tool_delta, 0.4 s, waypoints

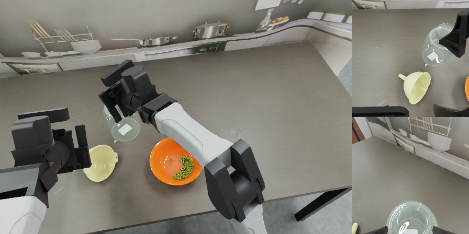R -175 655 508, -66 48 58, 66 0 75, 74. L -267 607 299, -11 69 71, 99 -1 16, 74. Camera 824, 0 82 58, 100 0 0

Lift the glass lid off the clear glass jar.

R511503514498502500500 L500500500
